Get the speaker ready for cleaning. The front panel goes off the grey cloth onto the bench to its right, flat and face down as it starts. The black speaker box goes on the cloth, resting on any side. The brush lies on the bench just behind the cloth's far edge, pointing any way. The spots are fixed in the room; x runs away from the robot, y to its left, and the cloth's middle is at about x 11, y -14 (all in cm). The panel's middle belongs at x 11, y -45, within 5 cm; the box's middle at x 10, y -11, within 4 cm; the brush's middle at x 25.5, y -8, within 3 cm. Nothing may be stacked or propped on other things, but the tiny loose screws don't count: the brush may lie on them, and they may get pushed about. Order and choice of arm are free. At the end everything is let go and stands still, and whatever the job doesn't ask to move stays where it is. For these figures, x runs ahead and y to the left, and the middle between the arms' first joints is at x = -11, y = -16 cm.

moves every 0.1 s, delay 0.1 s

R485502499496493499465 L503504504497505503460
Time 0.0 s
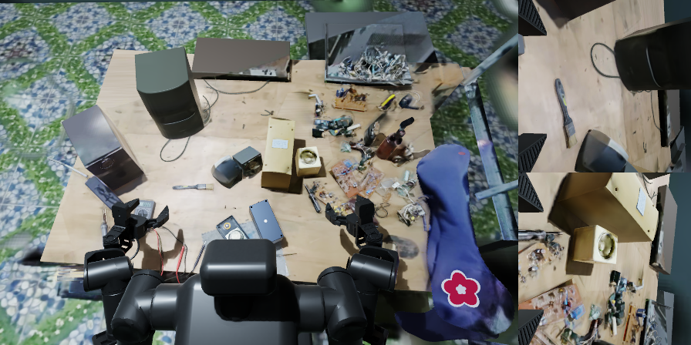C566 R573774348479560578597501525108e567759223 L402777347520559578597499475108e404760220

R470505498493485499465 L506507508494510507460
R463503499492481498469 L507509511493513508460
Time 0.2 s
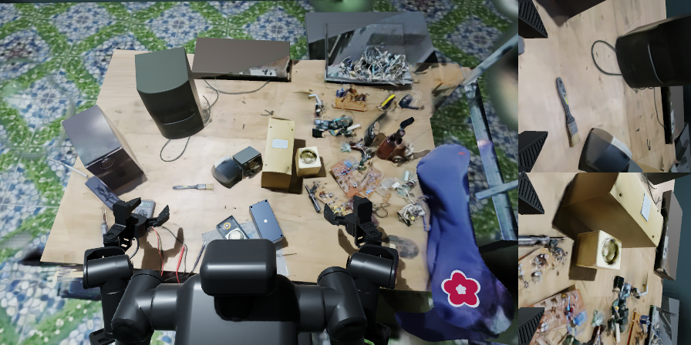C566 R569775347474563574595502531097e570758225 L403778348522562575596502471096e400759222

R465505498491482498483 L508509511493513508461
R464503499492482498500 L506510510493512508477
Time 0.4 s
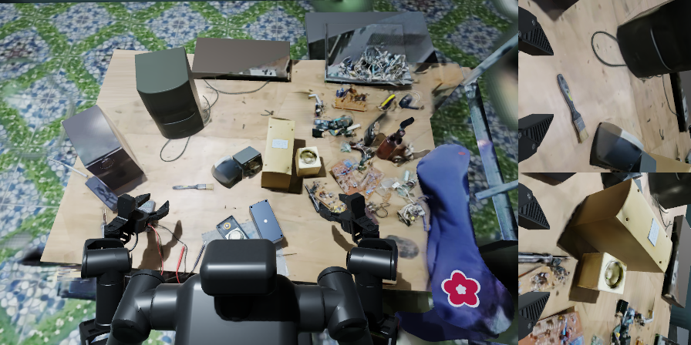C566 R561776346466567566590504543075e578757230 L404780350525567570592506462067e391756227

R464503499492482498500 L507509510493513508486
R464503498492482498500 L507510510493513508495
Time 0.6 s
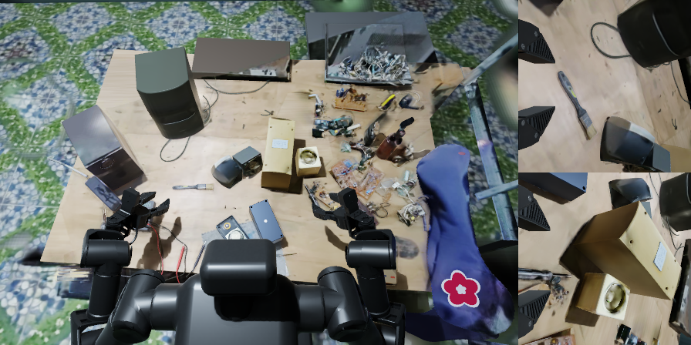C566 R554777346458571556584506554073e585755236 L406782352527571565588509454052e384753232

R464503498492482498500 L506510511493513508500
R465502498494482496500 L507510510493512508500
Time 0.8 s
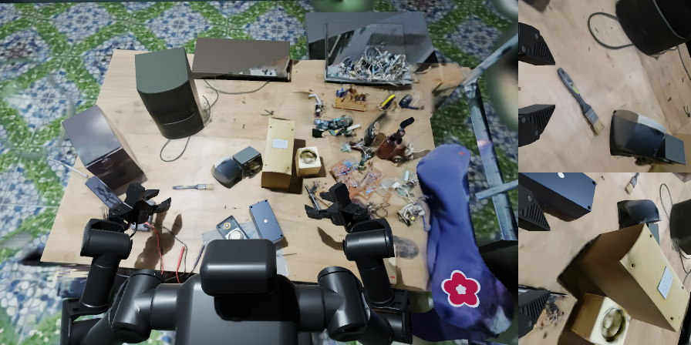C566 R546778345452575546576509564073e591753244 L407783354528576559583512445049e377749238

R466502499497483493500e521483542 L506510510493512508500
R465502498501483491500 L508510510492513508500
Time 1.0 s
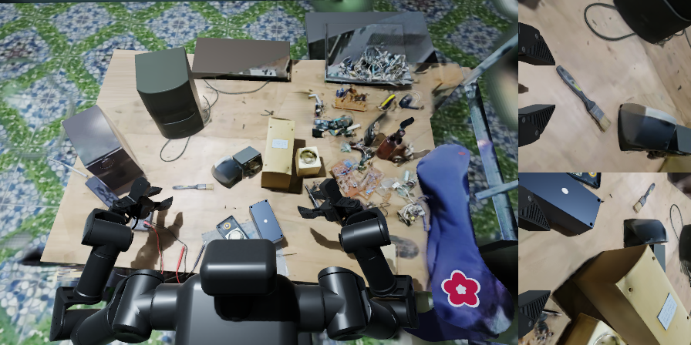C566 R541778345450577539570510570073e594751251 L408785355528579554579514440049e373746243

R467501498503483489500 L507509511493513509500
R465500496503482489500 L506508511493513508500
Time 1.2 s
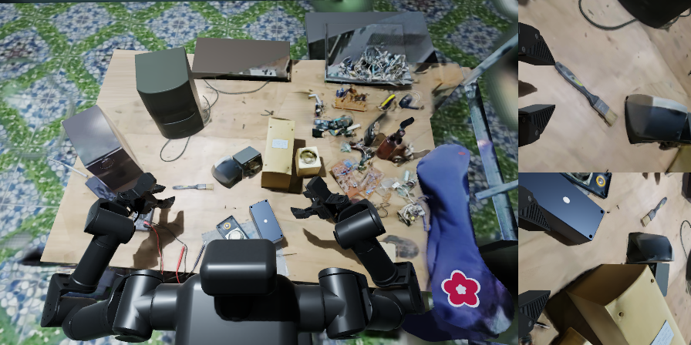C566 R533779345451581532560505580073e598747261 L410787358528584546570515430049e368740253

R465498496503482489500 L507509510493513508500
R466499494504483489500 L505509511493512509500
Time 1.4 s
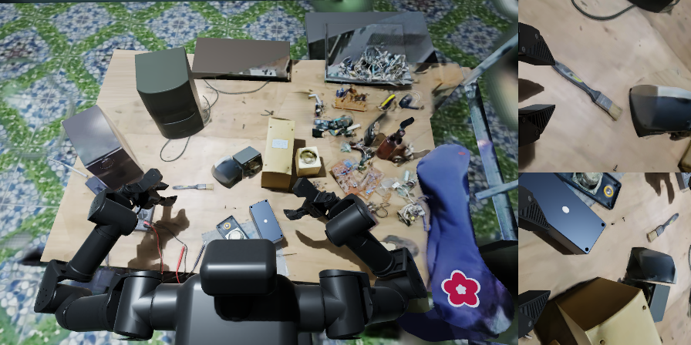C566 R525779344453584527550499587073e600743269 L412789360527588539562515423049e365735260

R468500494504483488500 L506509511493513509500
R470502491503483488500e497460558 L506508512493513508500
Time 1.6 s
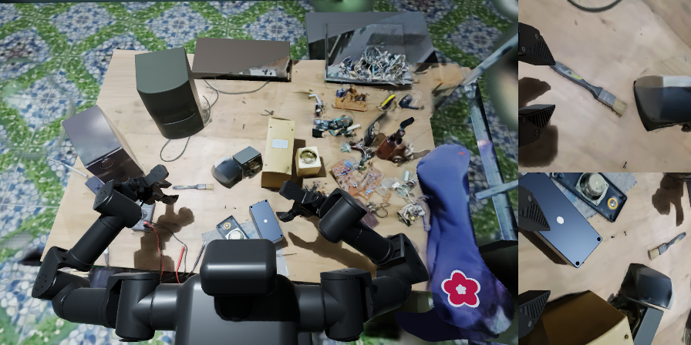C566 R518780342456587523538495592073e600738279 L413791361524591532554515417049e364731268

R473503493504484488500 L506508511493512508500
R472506489503485489500 L506508511494512508500
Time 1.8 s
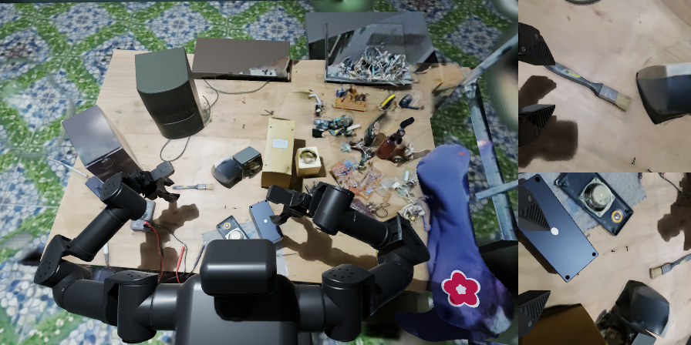C566 R512781340461590520527490596073e600731291 L414793363521594526545514412049e365729275

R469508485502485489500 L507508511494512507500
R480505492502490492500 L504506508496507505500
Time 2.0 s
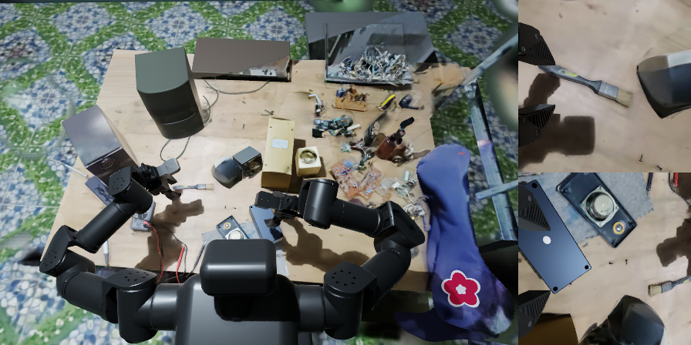C566 R506783336466592517516488598073e596726300 L415794365518596520537512408049e367729280

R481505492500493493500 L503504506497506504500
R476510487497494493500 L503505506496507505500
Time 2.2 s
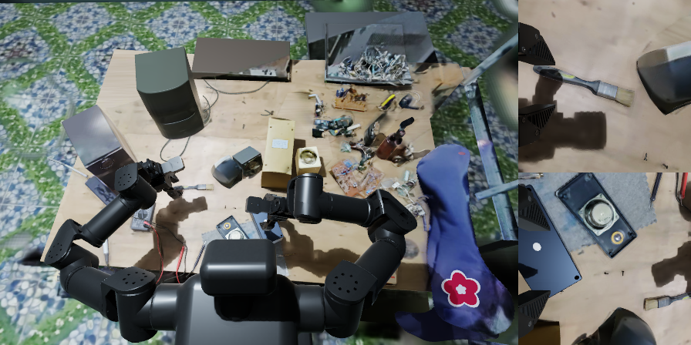C566 R501784335470594516509486599073e590722308 L416795367516597517532511406049e369728285

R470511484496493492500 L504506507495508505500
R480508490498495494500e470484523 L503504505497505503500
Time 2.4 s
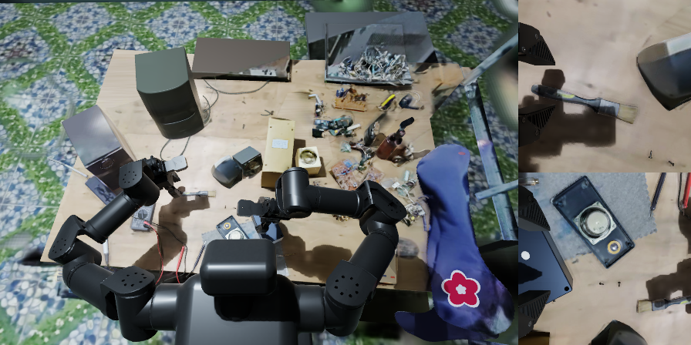C566 R498785332473595513505488599073e585720312 L417796368513598514528510404049e370728287

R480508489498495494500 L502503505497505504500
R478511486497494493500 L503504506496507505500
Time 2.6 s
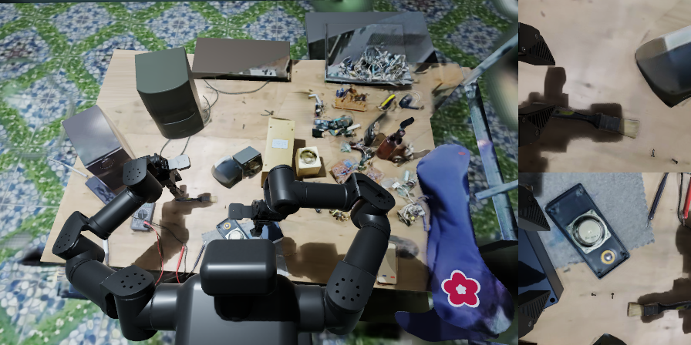C566 R492788329478597509500491600073e576717318 L417797369511599510523508403049e372728291

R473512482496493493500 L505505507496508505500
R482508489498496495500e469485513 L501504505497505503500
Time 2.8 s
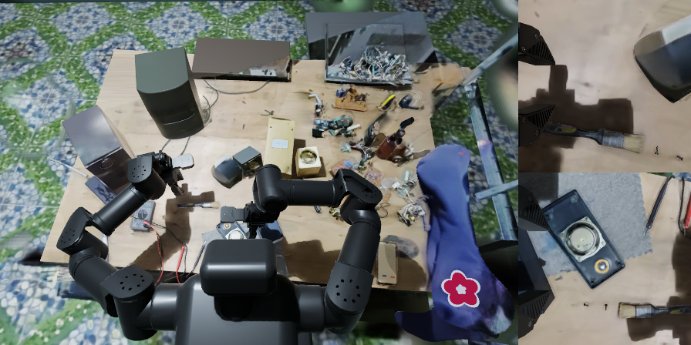C566 R487790326482598505495494600073e569716322 L419798370508599507517506402049e374728293

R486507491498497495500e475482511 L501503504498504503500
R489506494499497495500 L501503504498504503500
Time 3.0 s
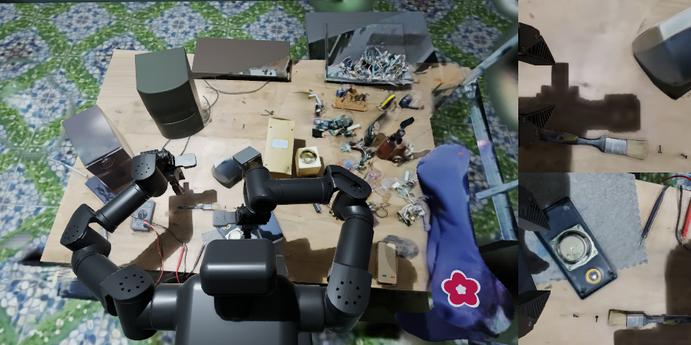C566 R483792323485599503493496600073e562714324 L419799371506600505513504401049e376728296

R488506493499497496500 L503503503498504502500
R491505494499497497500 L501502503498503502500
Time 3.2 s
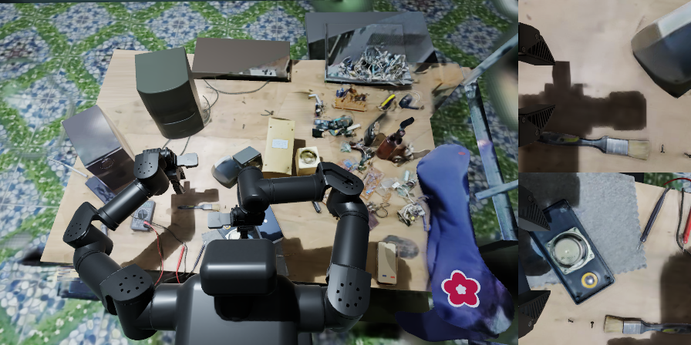C566 R481793322488599502490497599073e558712326 L419799371504600504510503401049e377728297

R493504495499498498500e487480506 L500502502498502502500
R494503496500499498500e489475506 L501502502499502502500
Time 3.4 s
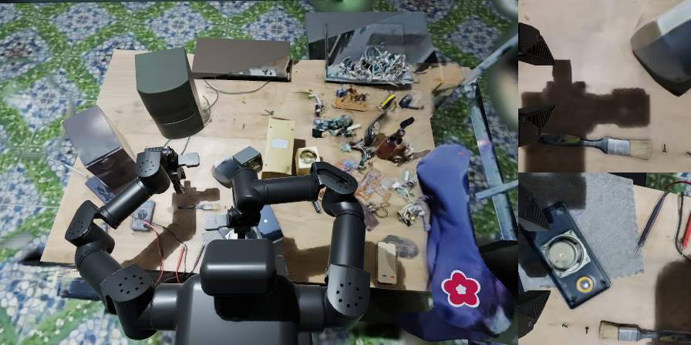C566 R479794320489599500489499599073e554711327 L420800372503600502509502400049e378728298

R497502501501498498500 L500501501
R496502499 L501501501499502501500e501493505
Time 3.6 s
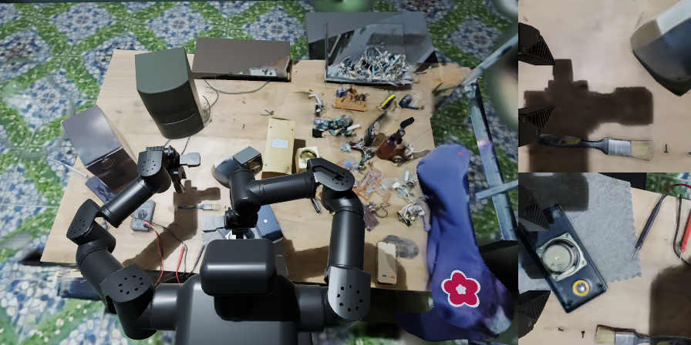C566 R478794320491600500488499599073e553707328 L420800372502600502508502400049e379728299

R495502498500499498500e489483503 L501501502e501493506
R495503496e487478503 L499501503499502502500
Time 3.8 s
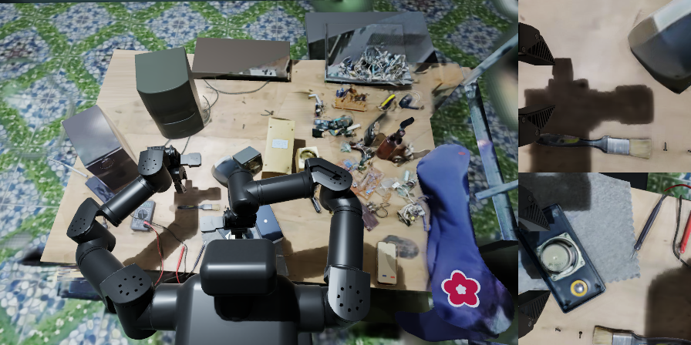C566 R477795319491600499487500599073e551705328 L420800372501600501506501400049e379727300

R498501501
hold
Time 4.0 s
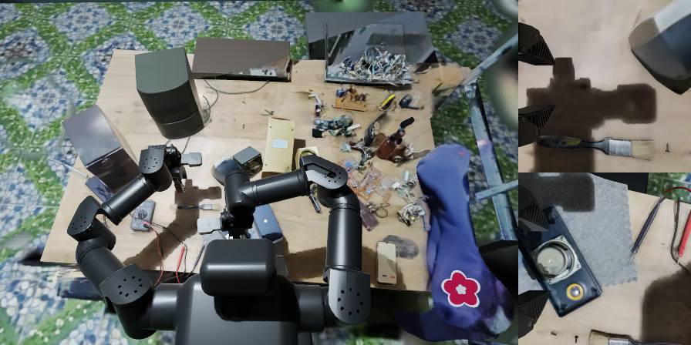C566 R476795318492600499486500599073e549701329 L420800373500600500505500400049e380726301

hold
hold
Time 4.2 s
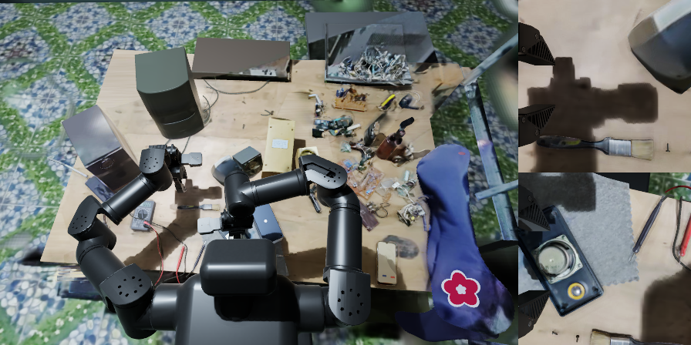C566 R476795319493600500486499599073e548701329 L420800373500600500505500400049e380726301

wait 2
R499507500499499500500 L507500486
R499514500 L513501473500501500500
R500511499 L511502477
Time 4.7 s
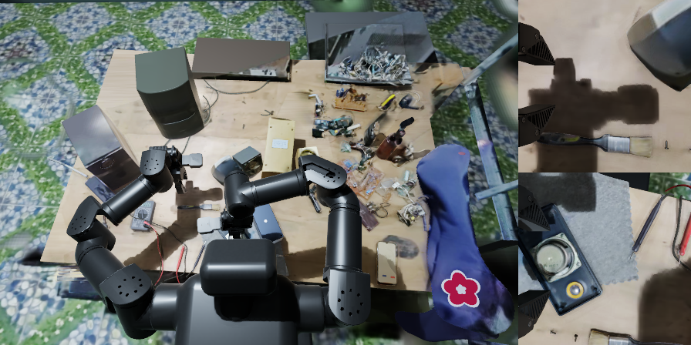C566 R476797319492600500486499599073e548701329 L421800370500600501505501400049e379726300

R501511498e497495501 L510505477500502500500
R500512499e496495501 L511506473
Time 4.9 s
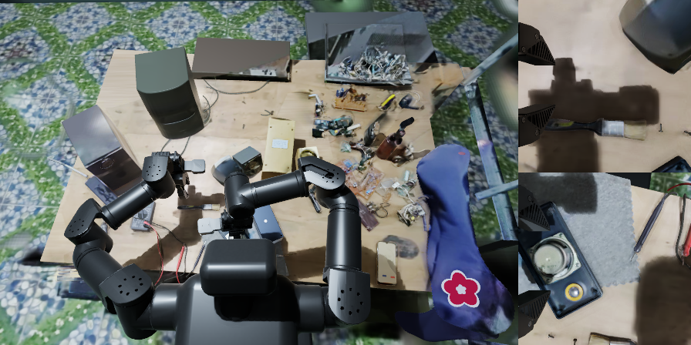C566 R476799319492600499486500599073e548702329 L423801365500600500504500400049e377727298

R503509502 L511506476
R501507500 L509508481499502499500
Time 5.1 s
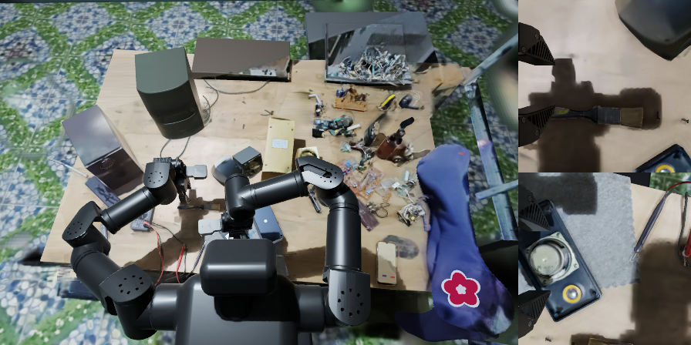C566 R476801319492600499486500599073e547701329 L426802360500600500503500400049e376727296

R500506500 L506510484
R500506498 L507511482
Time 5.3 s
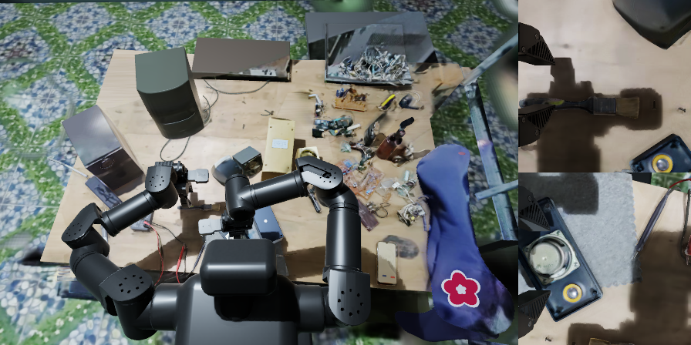C566 R476802319493600499486500599073e547701329 L427803357500600500502500400049e375728295

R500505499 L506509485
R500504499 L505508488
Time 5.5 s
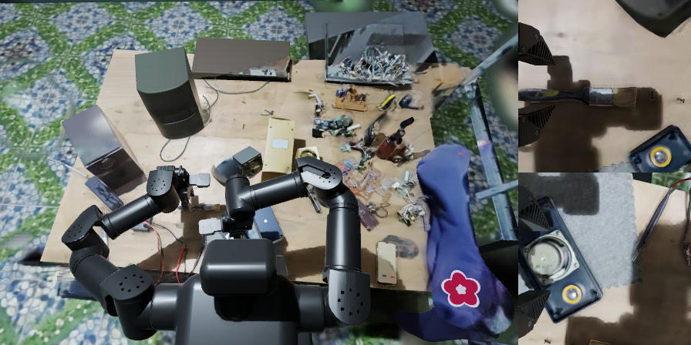C566 R476803319493600499486500599073e547702329 L428805354500600500502500400049e375729294

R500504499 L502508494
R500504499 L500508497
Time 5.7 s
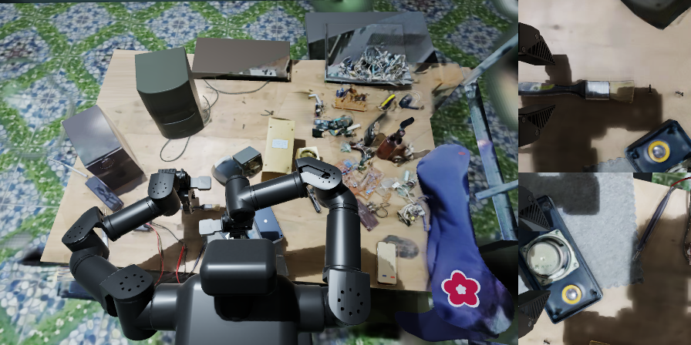C566 R476804319493600499486500599073e547702329 L429807352500600500502500400049e375730293

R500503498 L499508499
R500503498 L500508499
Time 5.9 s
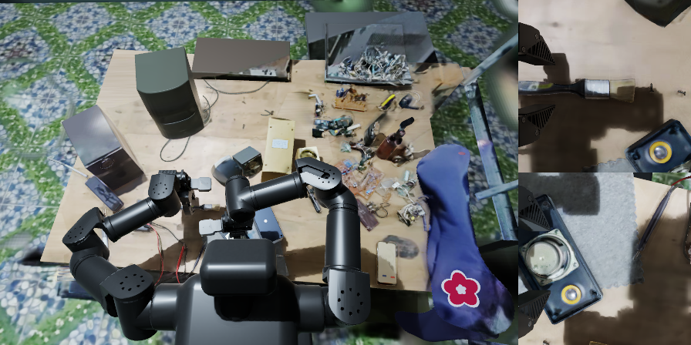C566 R476805319493600499486500599073e547703329 L429808352500600500502500400049e375730293

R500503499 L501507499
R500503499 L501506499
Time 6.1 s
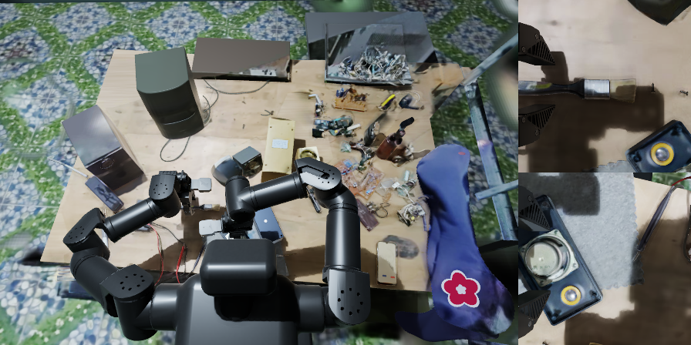C566 R476805319493600499485500599073e547703329 L429809352500600500502500400049e375731293

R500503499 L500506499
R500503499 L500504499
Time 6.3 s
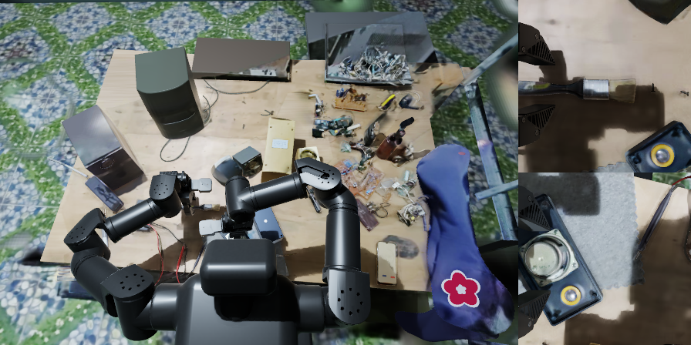C566 R476805319493600499486500599073e547703329 L429810352500600500502500400049e375731293

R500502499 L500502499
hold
